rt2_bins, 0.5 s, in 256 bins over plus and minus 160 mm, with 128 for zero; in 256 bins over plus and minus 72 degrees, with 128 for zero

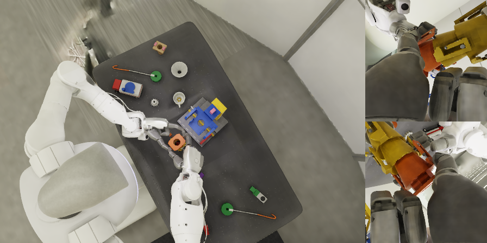R 400 -10 222, -18 64 -75, -98 -19 7, 67, tips -56 -59 199, -55 -139 198, -23 -77 97, -4 -81 91, 15 -88 82. L 395 12 194, 18 -98 -9, 98 19 -11, 83, tips -56 52 200, -55 150 198, -21 75 100, -1 76 94, 18 83 84. Camera 385 -87 1322, 8 14 -99, 87 -50 0

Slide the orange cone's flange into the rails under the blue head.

0 128 128 128 128 128 128 191 128 128 128 128 128 128 128 128 128 128 128 128 128 128 128 129 123 128 128 128 128 34 128 128 128 128 128 128 128 128 128 128 128 128 128 128 128
